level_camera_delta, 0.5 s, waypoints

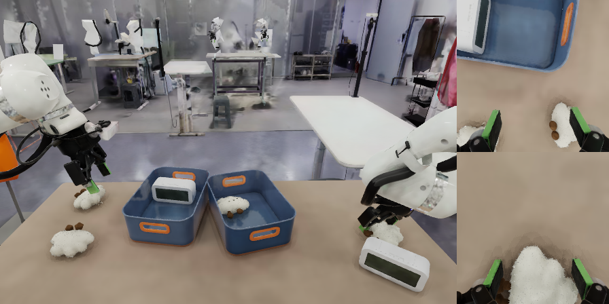R 423 538 633, -10 94 33, 96 0 29, 83. L -341 395 642, 34 94 2, 6 0 -100, 83. Camera 554, 0 42 91, 100 0 0

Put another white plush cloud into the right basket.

R500501500500499500500 L400551417500487500499
